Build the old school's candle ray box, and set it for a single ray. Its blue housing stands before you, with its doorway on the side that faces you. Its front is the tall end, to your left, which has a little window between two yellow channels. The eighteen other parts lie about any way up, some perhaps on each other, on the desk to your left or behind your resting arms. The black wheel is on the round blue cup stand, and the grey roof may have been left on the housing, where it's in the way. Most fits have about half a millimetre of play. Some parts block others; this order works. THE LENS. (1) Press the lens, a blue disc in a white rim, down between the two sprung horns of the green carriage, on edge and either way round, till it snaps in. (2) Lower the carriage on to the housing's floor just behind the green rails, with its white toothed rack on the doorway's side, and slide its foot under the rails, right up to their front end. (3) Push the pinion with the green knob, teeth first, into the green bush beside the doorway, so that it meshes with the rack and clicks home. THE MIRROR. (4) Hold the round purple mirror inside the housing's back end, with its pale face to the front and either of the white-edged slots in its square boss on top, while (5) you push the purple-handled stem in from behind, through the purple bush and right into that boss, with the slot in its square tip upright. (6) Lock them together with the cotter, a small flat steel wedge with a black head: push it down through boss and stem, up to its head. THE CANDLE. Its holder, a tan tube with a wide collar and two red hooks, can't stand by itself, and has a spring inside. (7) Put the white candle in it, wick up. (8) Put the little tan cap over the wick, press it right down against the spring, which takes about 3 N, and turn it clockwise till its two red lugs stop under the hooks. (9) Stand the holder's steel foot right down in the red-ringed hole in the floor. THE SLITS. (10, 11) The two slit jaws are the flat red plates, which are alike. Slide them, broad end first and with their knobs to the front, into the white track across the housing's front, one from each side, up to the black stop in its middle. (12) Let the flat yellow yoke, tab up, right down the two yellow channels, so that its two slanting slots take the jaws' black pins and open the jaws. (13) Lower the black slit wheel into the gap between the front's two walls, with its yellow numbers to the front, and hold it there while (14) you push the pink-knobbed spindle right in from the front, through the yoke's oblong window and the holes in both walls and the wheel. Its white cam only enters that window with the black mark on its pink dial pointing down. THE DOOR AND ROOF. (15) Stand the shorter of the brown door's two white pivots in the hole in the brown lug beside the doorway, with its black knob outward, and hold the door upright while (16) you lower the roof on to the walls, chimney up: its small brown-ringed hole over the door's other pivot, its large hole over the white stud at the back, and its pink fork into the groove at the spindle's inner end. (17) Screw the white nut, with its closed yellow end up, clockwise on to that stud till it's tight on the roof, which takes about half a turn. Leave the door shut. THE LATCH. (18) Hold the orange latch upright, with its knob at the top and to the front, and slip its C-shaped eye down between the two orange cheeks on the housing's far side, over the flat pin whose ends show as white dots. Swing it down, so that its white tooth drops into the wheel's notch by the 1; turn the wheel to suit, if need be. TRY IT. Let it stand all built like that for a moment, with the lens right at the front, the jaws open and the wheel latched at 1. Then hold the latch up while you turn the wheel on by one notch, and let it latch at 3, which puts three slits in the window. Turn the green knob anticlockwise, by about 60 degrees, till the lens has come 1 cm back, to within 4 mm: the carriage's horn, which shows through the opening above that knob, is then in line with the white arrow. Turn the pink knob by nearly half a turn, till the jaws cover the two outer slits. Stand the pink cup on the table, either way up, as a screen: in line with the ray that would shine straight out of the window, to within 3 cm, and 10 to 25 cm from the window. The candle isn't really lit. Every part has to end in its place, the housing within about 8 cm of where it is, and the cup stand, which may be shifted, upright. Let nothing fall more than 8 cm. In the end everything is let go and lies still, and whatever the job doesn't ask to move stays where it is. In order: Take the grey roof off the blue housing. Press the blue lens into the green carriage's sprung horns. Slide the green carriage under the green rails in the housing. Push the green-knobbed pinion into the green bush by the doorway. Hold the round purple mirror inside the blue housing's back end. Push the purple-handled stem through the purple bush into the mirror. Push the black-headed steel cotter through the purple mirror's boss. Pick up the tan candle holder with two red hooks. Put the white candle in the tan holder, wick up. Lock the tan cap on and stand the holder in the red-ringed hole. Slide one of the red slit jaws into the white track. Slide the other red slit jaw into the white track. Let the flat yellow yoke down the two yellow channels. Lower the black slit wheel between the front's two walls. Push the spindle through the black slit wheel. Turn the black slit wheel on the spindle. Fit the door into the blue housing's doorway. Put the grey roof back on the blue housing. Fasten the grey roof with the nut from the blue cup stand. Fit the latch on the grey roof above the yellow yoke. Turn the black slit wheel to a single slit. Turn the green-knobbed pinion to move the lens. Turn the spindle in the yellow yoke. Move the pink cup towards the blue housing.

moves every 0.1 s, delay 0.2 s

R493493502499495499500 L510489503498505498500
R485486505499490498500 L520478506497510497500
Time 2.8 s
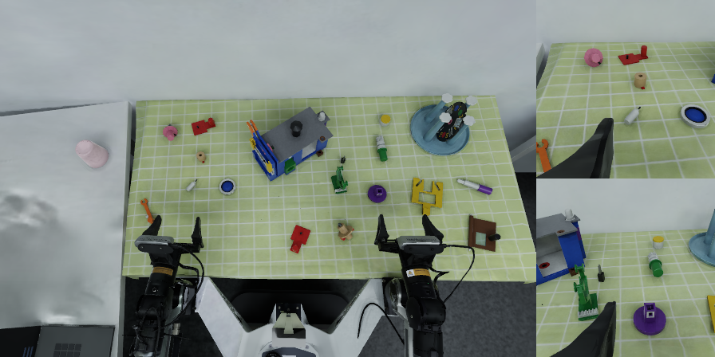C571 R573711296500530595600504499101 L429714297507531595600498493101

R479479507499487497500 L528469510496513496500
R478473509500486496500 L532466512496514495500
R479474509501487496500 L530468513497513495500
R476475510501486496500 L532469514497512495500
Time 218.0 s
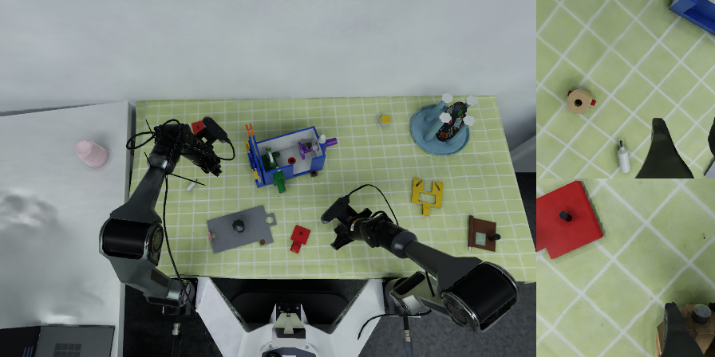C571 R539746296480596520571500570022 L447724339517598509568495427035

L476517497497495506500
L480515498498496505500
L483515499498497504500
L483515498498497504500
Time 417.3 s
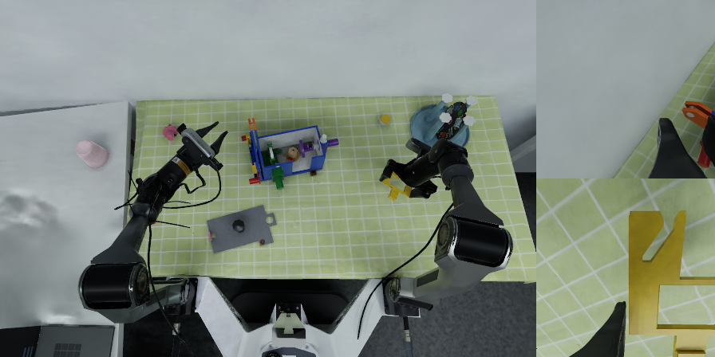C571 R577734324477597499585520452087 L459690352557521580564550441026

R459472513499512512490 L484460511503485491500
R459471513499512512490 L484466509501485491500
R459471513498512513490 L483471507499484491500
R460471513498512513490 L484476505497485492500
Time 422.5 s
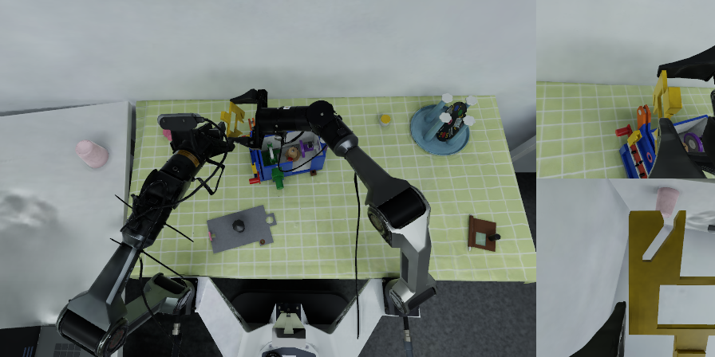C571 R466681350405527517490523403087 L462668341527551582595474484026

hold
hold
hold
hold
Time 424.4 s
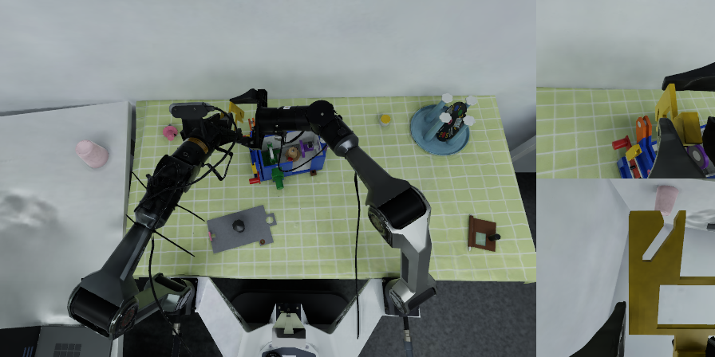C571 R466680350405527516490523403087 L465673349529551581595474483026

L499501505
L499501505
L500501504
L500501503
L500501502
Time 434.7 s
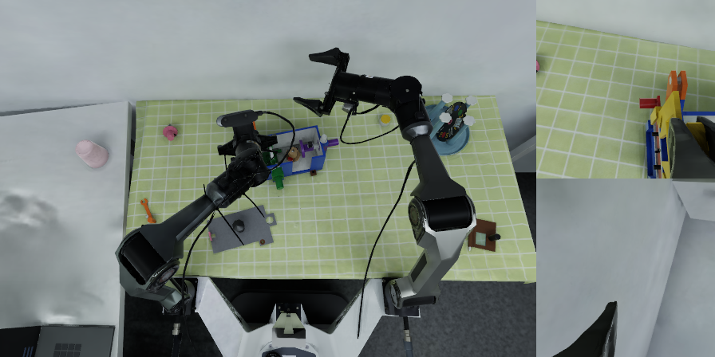C571 R510667369411522539466523409099 L475696349486571569598500519011

hold
L500508500
L500515500
L501521500
L501522500
L500515500
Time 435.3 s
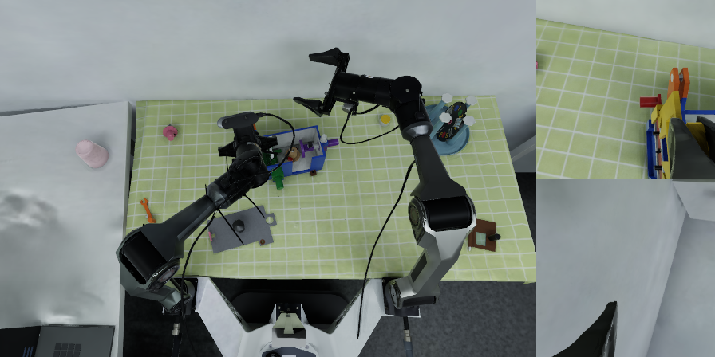C571 R510667369411522539466523409099 L475699349486571569598500519011

L501512500
L501511500
L501511500
L501510500
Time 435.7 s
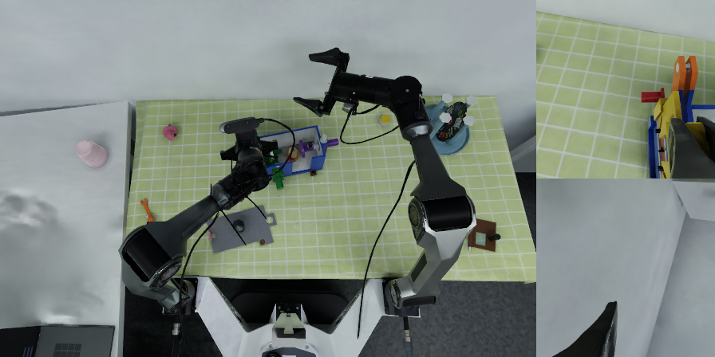C571 R510667369411522539466523409099 L475704349486571569598500520011

L501508500
L500507500
L500507500
L500507500
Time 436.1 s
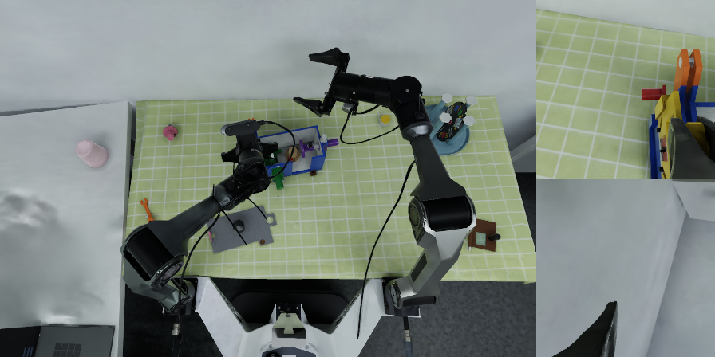C571 R510667369411522539466523409099 L475707349486571569598501519011

L500506500
L500506500
L500504500
L500502500
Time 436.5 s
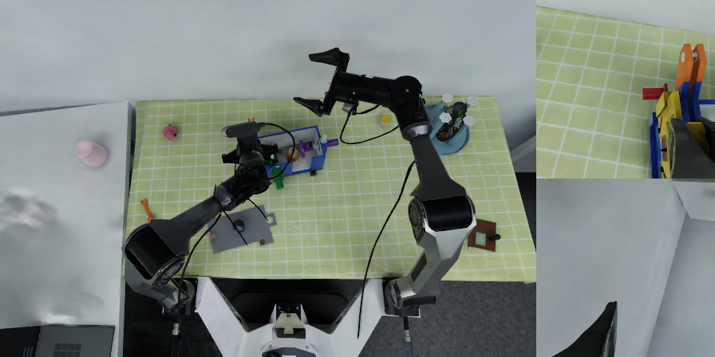C571 R510667369411522539466523409099 L475709349486571569598501519011

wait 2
L500503501
L499506501
L500509501
L500510500
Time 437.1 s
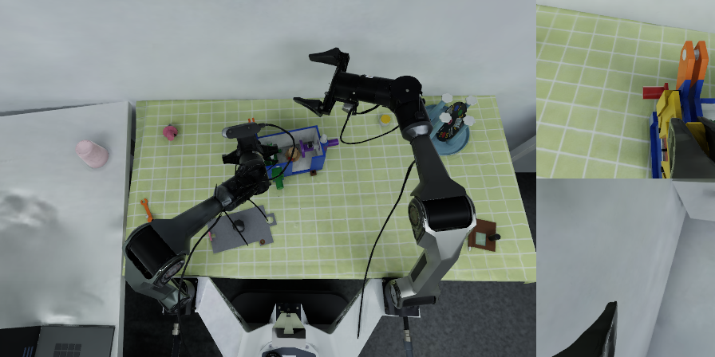C571 R510667369411522539466523409099 L475710349486571569598501519011

L500509500
L500509500
L500509500
L500509499499499499490
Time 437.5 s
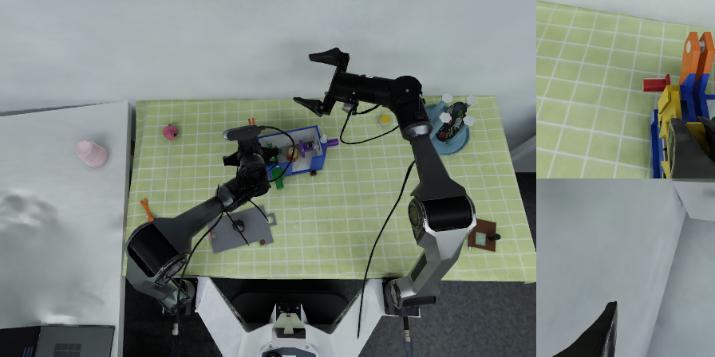C571 R510667369411522539466523409099 L475713349486571569598500519011

L500506499
L501505499
L501505499
L500505499
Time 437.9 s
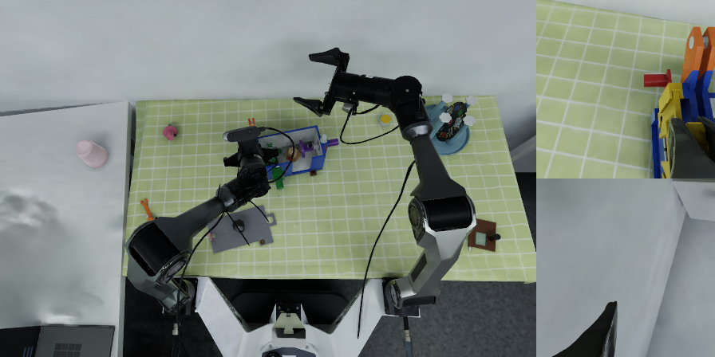C571 R510667369411522539466523409099 L475714349486571569598500520011

L500505499
L501505499
L501504499
L501504499
L500504499
L500504499
L500504499
L501503499
L501503499
L500503499
L500503499
L500503499
L500503499
L500502499
L501502499
L500502499
L500502499
L500501500
L500500500
L500500500500500500514
L500500500500500500510
L500499500500501501506
L498490502
L498488502502502502500
L498488502502501502500
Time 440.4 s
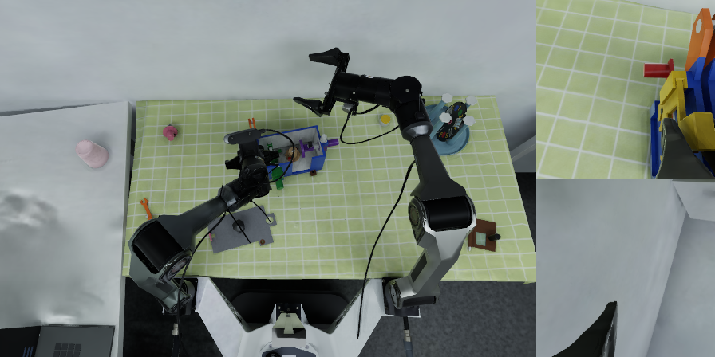C571 R510667369411522539466523409099 L475718348486573567598499521020

L499487499
L500486497
L500483493
L502481489
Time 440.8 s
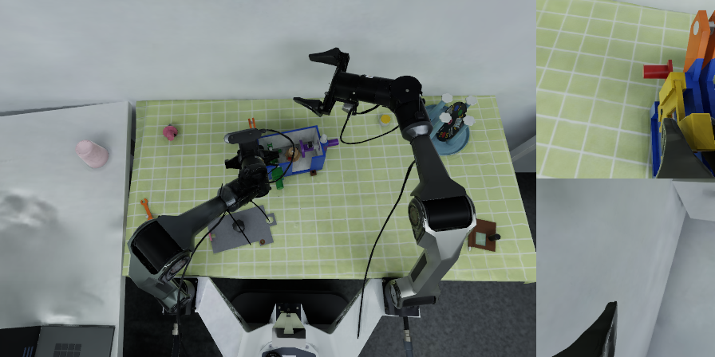C571 R510667369411522539466523409099 L475717348486572568598500520020

L503478484
L503476481
L502481487
L500487493
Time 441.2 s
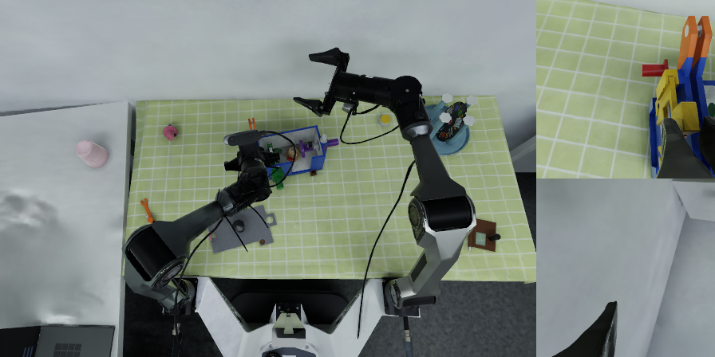C571 R510667369411522539466523409099 L476712345486572568598500520020

L499492498
L499494499
L500494499
L500494499
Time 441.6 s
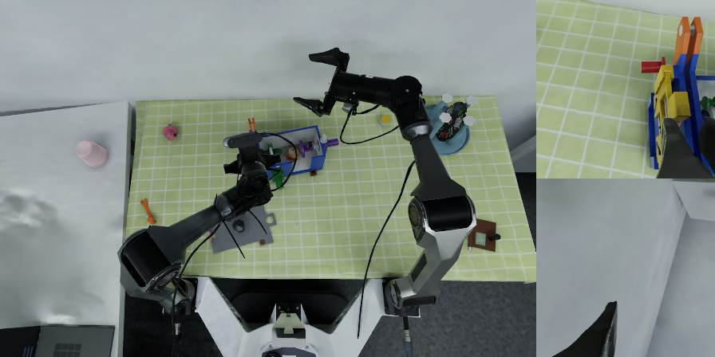C571 R510667369411522539466523409099 L476710342486572568598500520020

L500495500
L500497500
hold
hold
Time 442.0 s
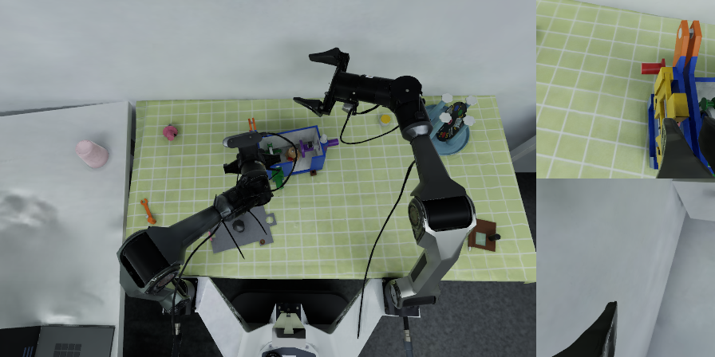C571 R510667369411522539466523409099 L476709342486571569598500520020

hold
R511504494501500494500
R522508488502500488500
R533513483504500483500
R538516481505500481500
R531515484504500484500
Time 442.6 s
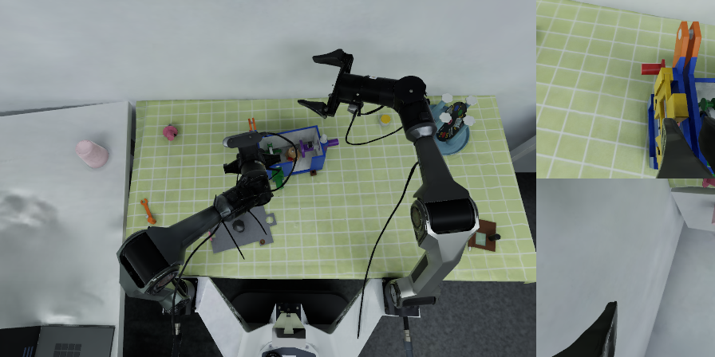C571 R514668367412528540468527409099 L476708342486571569598500520020

R531517485505500483494
R534519485506500482494
R530517487506500485500
R531518487507500484492
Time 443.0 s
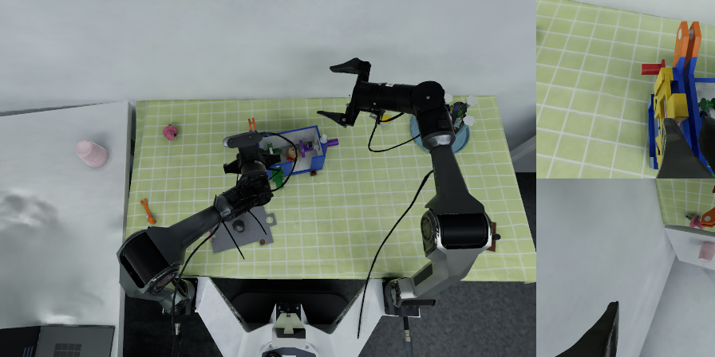C571 R525673362419542542473537411096 L476708342486571569598500520020

R534519487508499482492
R528516489507499484500
R530517489508499483492
R533520487508498482493
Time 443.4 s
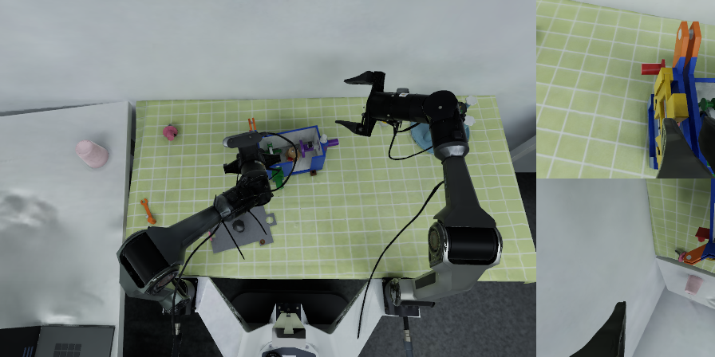C571 R536678358428553545481547414087 L476708342486571569598500520020

R527516490507499485500
R529517491509498484492
R532519489510497481492
R526515492508498485500
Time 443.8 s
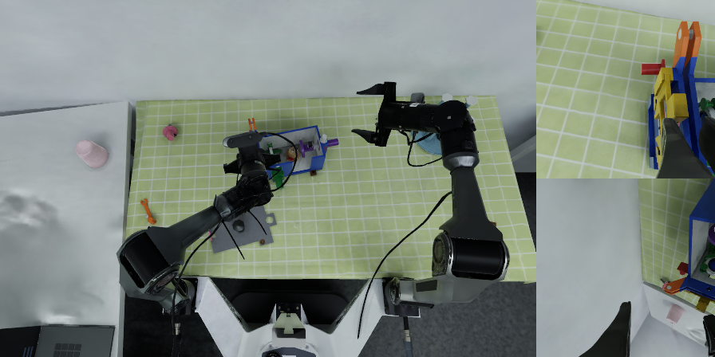C571 R545683354436561547492555417079 L476708342486571569598500520020

R528517492508498484492
R532520492509497482492
R526516493508498485500
R528518496507499484492
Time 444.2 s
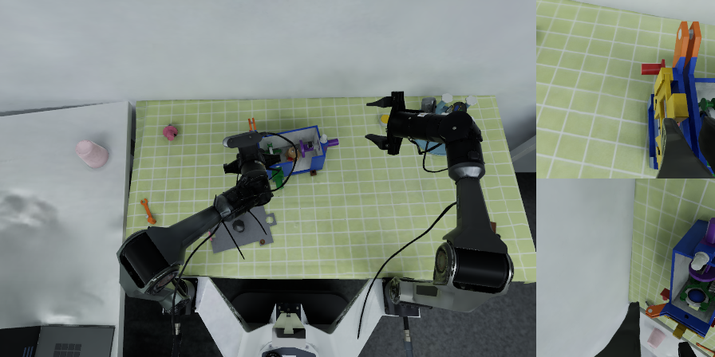C571 R553688351445567550504562422068 L476708342486571569598500520020

R532520498506500483493
R533520498506501483500
R536522499505501483492
R538522499505502482492
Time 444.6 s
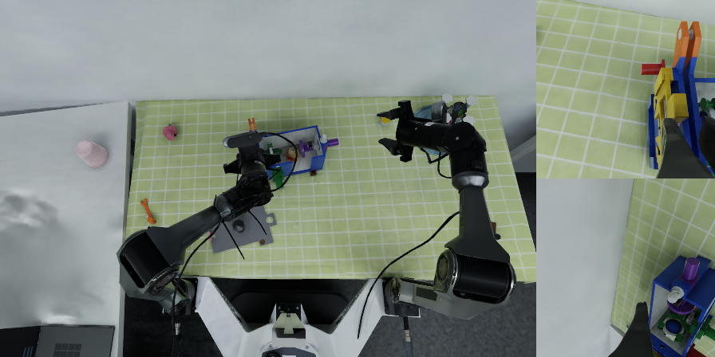C571 R562694349456572554516565426060 L476708342486571569598500520020

R538522500504502482500
R540522500504503482492
R541521500504503481492
R541521499503503481500
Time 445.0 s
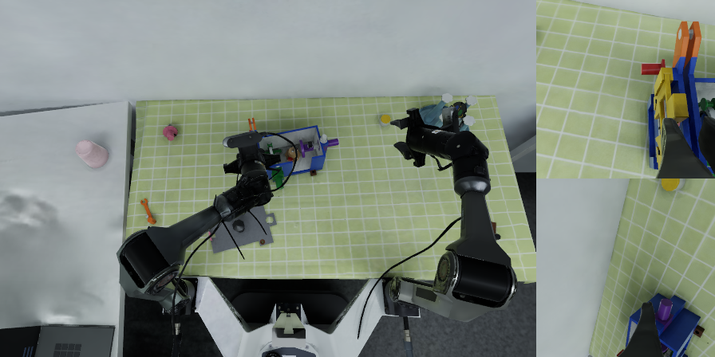C571 R573701349470577557525564427050 L476708342486571569598500520020

R542520499503502481492
R543520499503502480492
R541519499502502481500
R542520498502502481492
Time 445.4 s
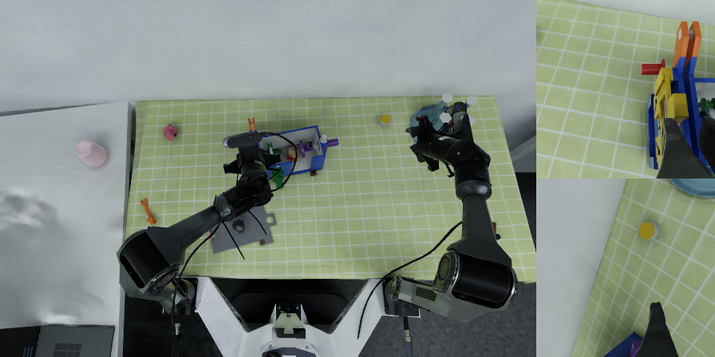C571 R586707348487579560534560428040 L476708342486571569598500520020

R544520497501502480493
R539519497501501482500
R540518497501500481492
R542517497502500479492
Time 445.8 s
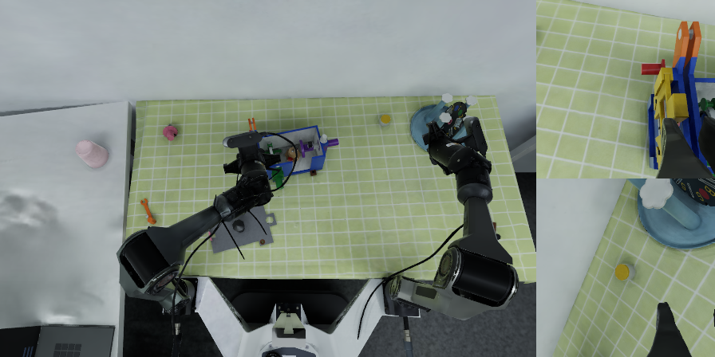C571 R599712348504579561543554428031 L476708342486571569598500520020

R536514497502499482500
R537514497502498480500
R540514497502497477500
R530511498502498482500
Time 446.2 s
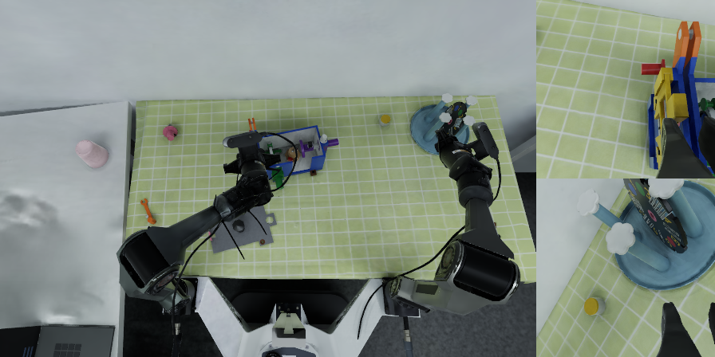C571 R611717346519575563552546428024 L476708342486571569598500520020

R529510499503496481500
R530509499504494480500
R529510500506492478500
R524510501507489478500
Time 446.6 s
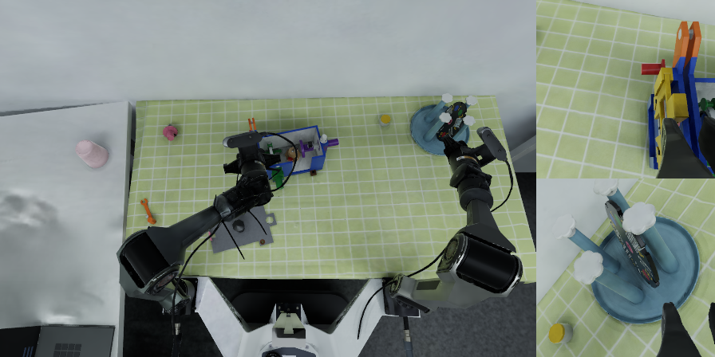C571 R621720346532569565563536431024 L476708342486571569598500520020

R513509503509486480500
R505508504510484481500
R493506505512481485500
R486505504512481488500
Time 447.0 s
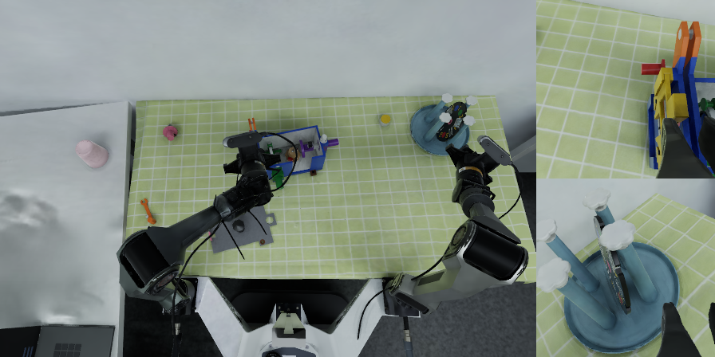C571 R629724346539556573576525441024 L476708342486571569598500520020

R486503503509485493500
R485501502508488496500
R486501500506491498500
R486501499506492499500
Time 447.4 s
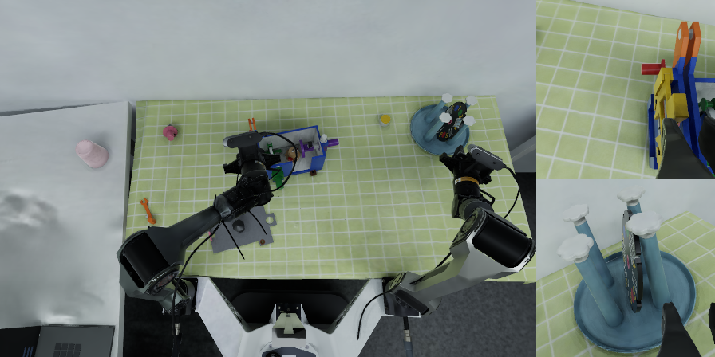C571 R627726347531542585588521458024 L476708342486571569598500520020

R486502498505493500500
R487502498505493500500
R487502498505493501500
R489502498504494501500
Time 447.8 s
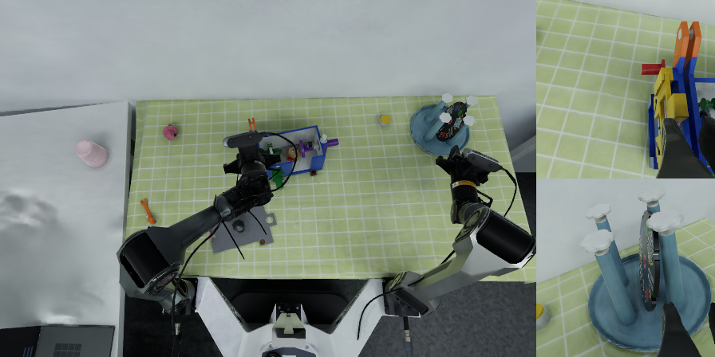C571 R624726348525537590591522466024 L476708342486571569598500520020

R491502498502496501500
R494502498
R495502497
R496502497
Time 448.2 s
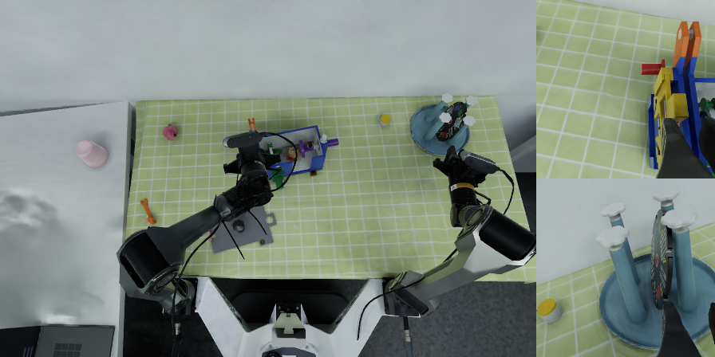C571 R622726348520534592593523471024 L476708342486571569598500520020

R496502498
R497501498
R498500499
hold
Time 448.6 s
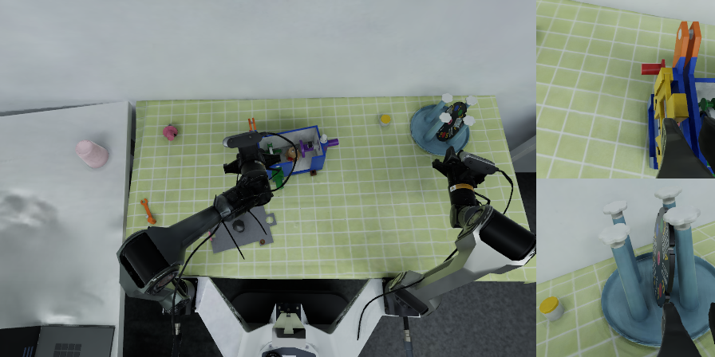C571 R621726347519534592593523472024 L476708342486571569598500520020

hold
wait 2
R501504509
R501508518501500499500
R502510525
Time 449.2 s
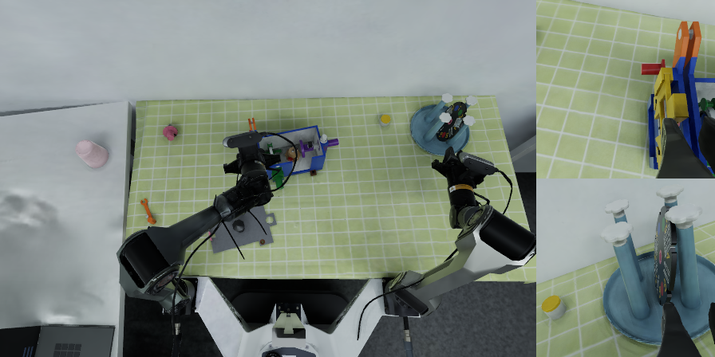C571 R621726347519534592593524472024 L476708342486571569598500520020

R503508528
R503503522
R503502519
R503502518502501499500
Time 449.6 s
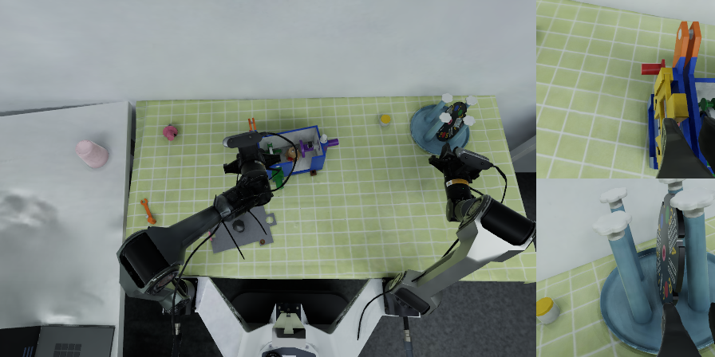C571 R621731353519535592593525472024 L476708342486571569598500520020

R503502518
R502501515
R502499514
R502499513
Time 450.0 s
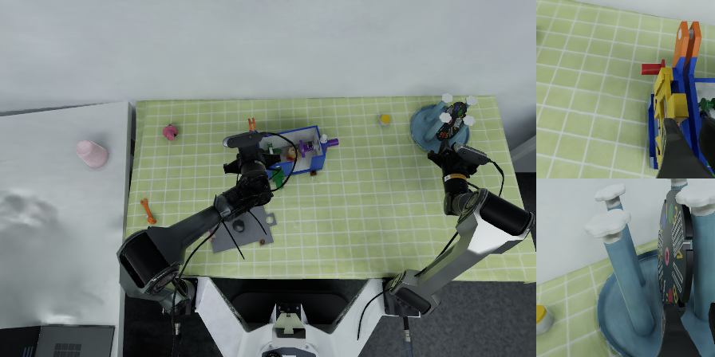C571 R622733357519534592592525471024 L476708342486571569598500520020

R502499513
R502499511
R502499511
R502500511
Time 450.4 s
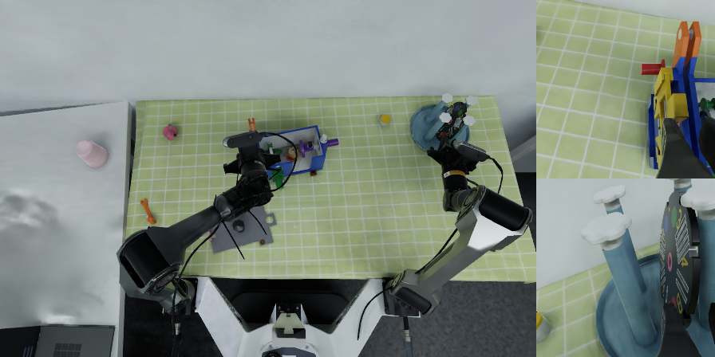C571 R622734360519533592592525472024 L476708342486571569598500520020

R501500509
R500499506
R500499505
R501498505
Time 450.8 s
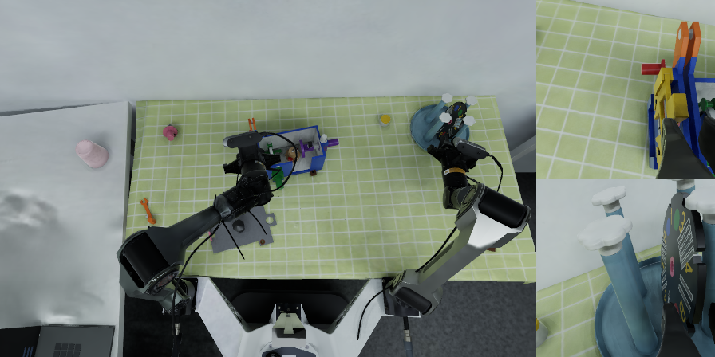C571 R623734362519533592593525472024 L476708342486571569598500520020

R501498505
R500498504
R500499503
R500499502
hold
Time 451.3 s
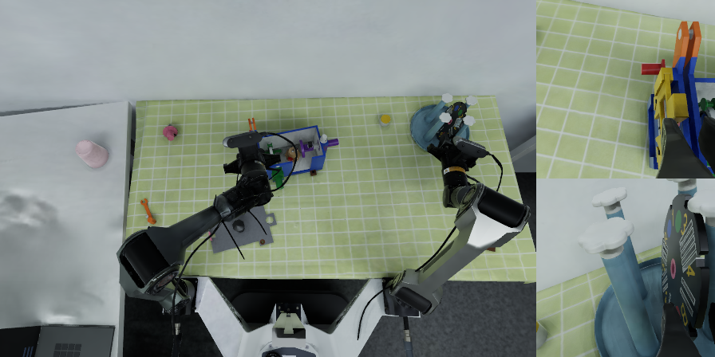C571 R623734363519533592593525472024 L476708342486571569598500520020

hold
hold
hold
R500500500500500500476
R500500500500500500476
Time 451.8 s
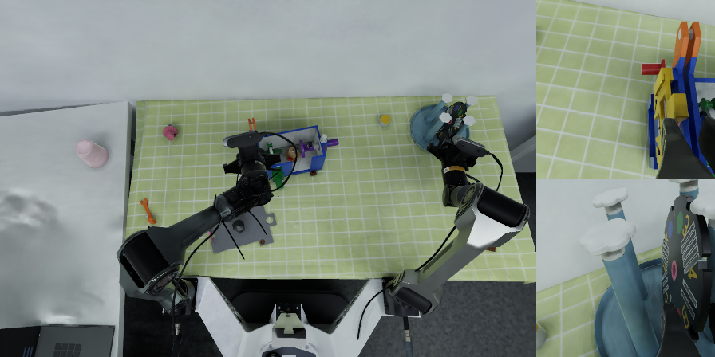C571 R623734363520533592593524472024 L476708342486571569598500520020

R500500500500500500491
hold
hold
hold
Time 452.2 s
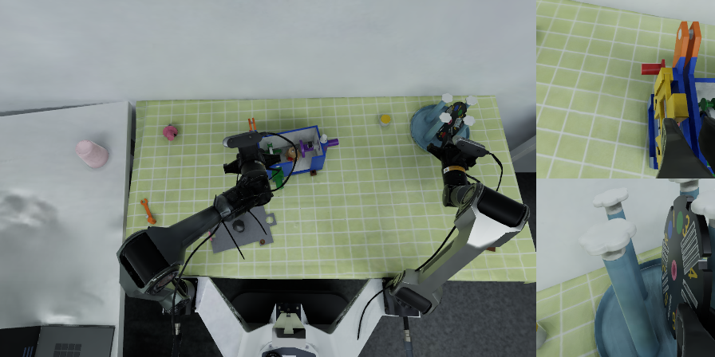C571 R623734363520533592593524472005 L476708342486571569598500520020

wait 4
R500499500500499499496 L487497504497498498500
L473494508493496495500
R499498500500499498496 L463490510491494493500
R498498500500499497496 L460489511491494491500
R499498500500499497496 L468490509492496491500
R499498500499499497496 L468490509494497490507
